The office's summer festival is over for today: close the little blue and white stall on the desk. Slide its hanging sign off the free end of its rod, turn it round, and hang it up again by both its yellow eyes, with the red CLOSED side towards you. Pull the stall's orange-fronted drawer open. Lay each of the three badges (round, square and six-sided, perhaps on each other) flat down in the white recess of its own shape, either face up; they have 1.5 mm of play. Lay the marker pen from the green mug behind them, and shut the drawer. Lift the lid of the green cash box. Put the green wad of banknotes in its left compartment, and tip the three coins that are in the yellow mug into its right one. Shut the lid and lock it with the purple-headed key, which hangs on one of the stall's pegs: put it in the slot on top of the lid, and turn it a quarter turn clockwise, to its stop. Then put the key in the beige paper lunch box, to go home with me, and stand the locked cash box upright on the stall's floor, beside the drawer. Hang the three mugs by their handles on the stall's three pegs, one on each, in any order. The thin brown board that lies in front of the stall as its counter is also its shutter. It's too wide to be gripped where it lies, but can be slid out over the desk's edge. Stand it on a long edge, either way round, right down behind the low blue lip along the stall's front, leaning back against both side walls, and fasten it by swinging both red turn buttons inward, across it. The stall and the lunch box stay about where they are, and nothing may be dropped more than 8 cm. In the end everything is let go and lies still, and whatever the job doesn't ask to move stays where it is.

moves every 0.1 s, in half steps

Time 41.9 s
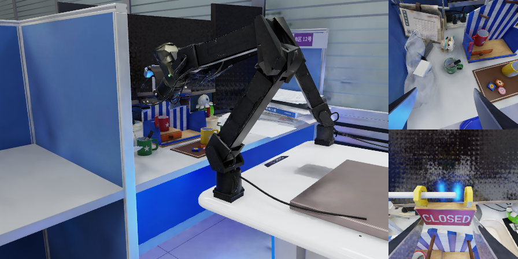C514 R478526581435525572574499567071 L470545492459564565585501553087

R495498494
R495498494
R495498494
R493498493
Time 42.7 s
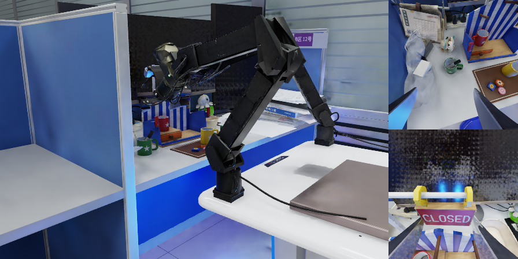C514 R475526580435525572574498567071 L470545492459564565585501553087

R495498494
R493498493
R491498490
R489500491
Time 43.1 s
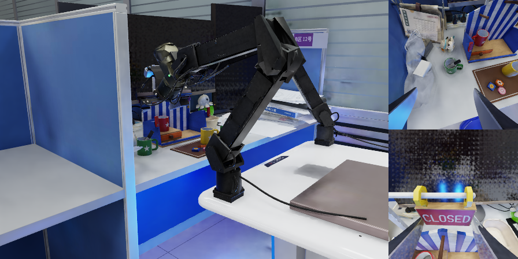C514 R474526578435525572574498567071 L470545492459564565585501553087

R489502491
R495502494
R497502497
hold
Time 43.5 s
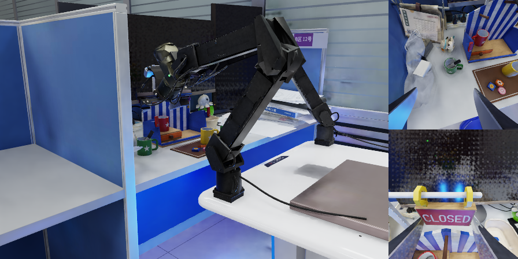C514 R473526577435525572574499567071 L470545492459564565585501553087

hold
R500502500499500499517 L500500500500500500460
R500502500499500499517 L500500500500500500460
R499500499499500499513 L500500500500500500460
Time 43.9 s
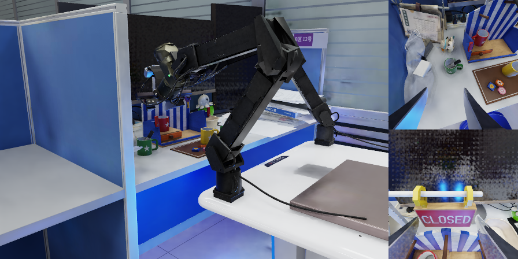C514 R473526577435525572574498567086 L470545492459564565585501553049

R500498500 L500500500500500500475
L500500500500500500487
hold
hold
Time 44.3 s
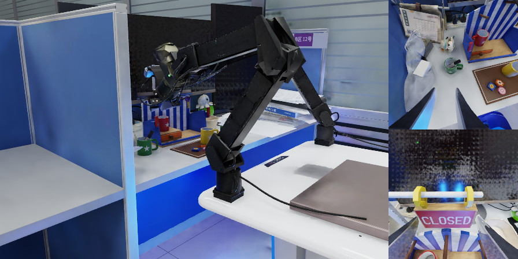C514 R473526577436526572574499567087 L470545492459564565585501553030

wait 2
L504514526497498497500
L511528552496496496500
L508530560496492496500
R514494485 L503524561497488497500
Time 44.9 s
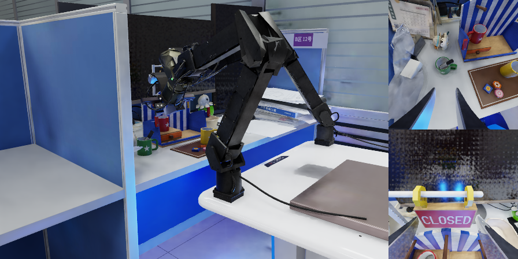C514 R473526577436526572574498567087 L473551499462568563585500552030

R526490472 L503524564496488498500
R532486464 L503524561496488498500
R544488471500496500500 L505524563497488497500
R556494482500494497500 L505526565497488497500
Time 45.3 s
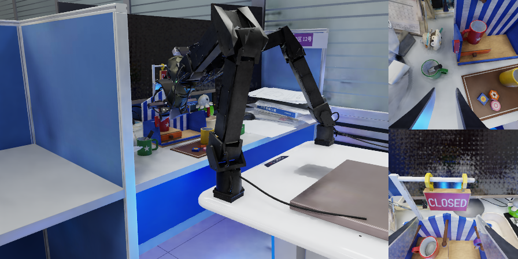C514 R480526571435527571573497568087 L476558512461573557583500556030

R555492486500492500500 L506524561499490499500
R555498496499484499500 L505524560499490499500
R562508509499478496500 L503522561499488499500
R564512521500476494500 L506524561497488497500
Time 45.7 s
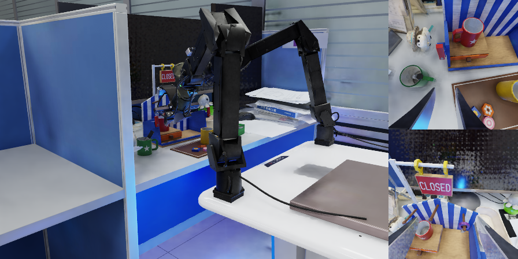C514 R493527572429531564566496575087 L478564524461575553580499560030

R564510524500476494500 L506526561496490498500
R563512519499474493500 L508528563495490497500
R563512516500474492500 L508530560495490497500
R564514518500474492500 L508530557495490497500
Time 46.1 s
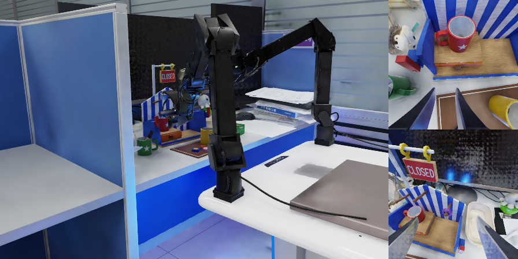C514 R505529576423535554556495583087 L480570535462578550578499563030

R565518519500472492500 L508530557495490497500
R564518518500472492500 L509530556495490497500
R564520515501472489500 L505518533494492500500
R567522515501472489500 L500506508496494501500
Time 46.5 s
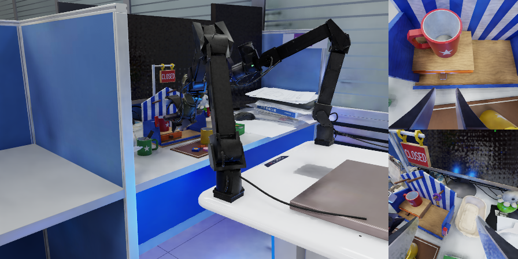C514 R520532582417540540541493591087 L483576545462581545575498566030

R568524517501472489500 L495496497
R567524515501472489500 L493496498
R567524512501472489500 L493496498
R569524514498472489500 L493496498
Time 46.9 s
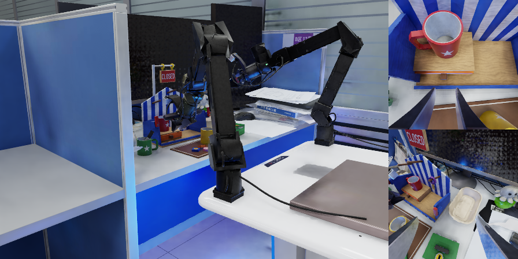C514 R534535587415545528527492596087 L483575545461581545575499566030

R569526514498470489500 L495498497
R569526514498470489500
R569528511499470487500
R542518502500478492500
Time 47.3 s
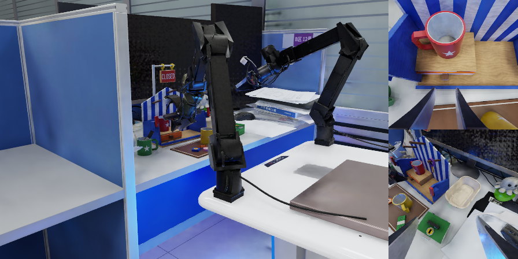C514 R547539591415551516514493599087 L482575545461581544574500567030

R542514502499478493500
R553514509499476493500
R570522515498472491500
R542516502498478494500
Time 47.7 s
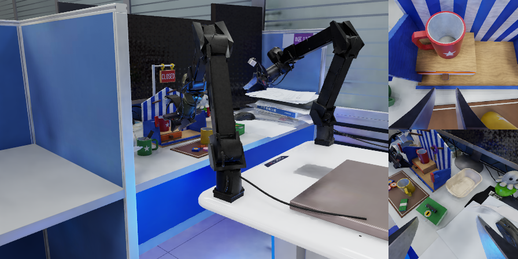C514 R558541595417555506503493600087 L482575545461581544574500567030

R541514501498478494500
R553514509498474494500
R564520512496474493500
R544514498496478496500
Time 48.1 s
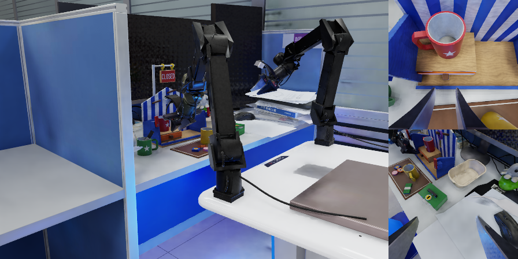C514 R568544598420560496491495599087 L482575545461581544574500567030

R534508496497480500500
R530506500497484500500
R531508502497486500500
R526504499497486500500
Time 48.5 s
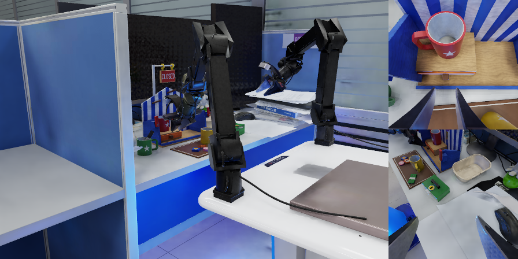C514 R574545600422562489482495598087 L482575545461581544574500567030

R520504498496490501500
R516502497496492501500
R514502498496494501500
R513502499494494500500
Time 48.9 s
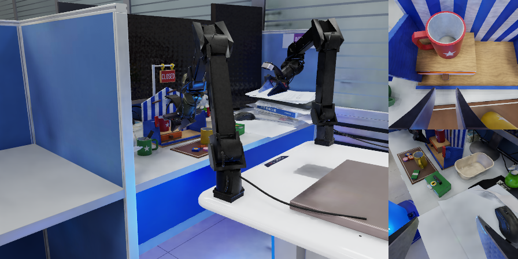C514 R577545601423562486478495597087 L482575545461581544574500567030

R514504498494494500500
R514504498494494500500
R509504495496496501500
R502502493
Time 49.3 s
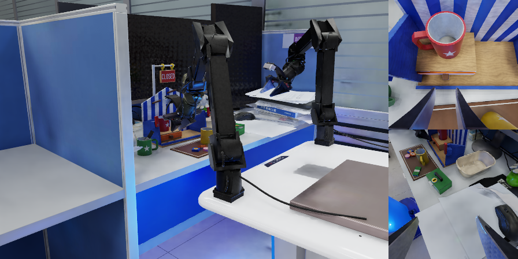C514 R579546602424563484475495597087 L482575545461581544574500567030

R499500493
R498500494
R499500493
R499500493
R499500496
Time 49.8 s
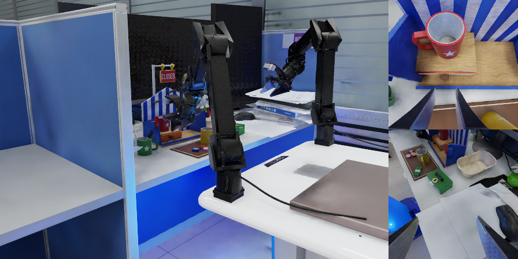C514 R579546601424563483475496597087 L482575545461581544574500567030

hold
hold
hold
hold
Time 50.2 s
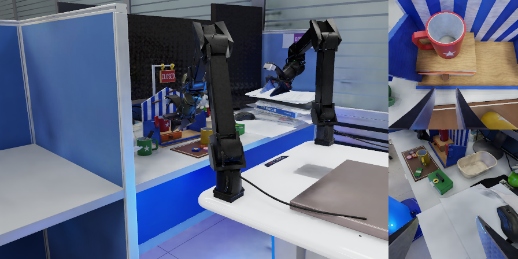C514 R579546601423562482475496597087 L482575545461581544574500567030

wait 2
L494512505
L490522509
L487526512
L490524509500500500500
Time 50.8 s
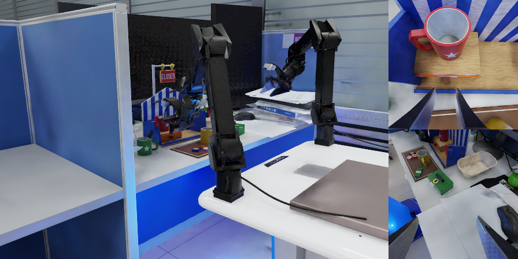C514 R579546601423562482475497597087 L480578545460581543573500568030

L494516511
L497516511
L495516512
L494518511
